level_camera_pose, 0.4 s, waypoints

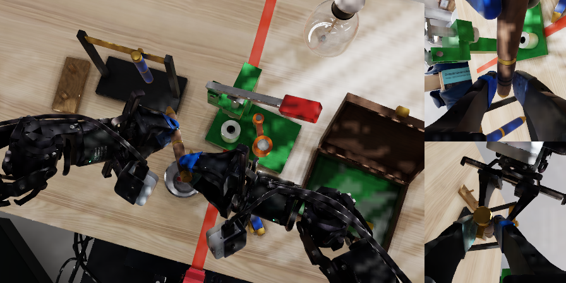R -38 617 105, -91 20 38, -2 -90 43, 16. L -58 644 162, 78 56 27, -39 78 -50, 16. Camera 818, 0 98 22, 100 0 0
R491654276409520538498410543016 L485661291578556527461578450016

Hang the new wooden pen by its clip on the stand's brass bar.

R491654277410520539499410544035 L486661290579556526461578450000
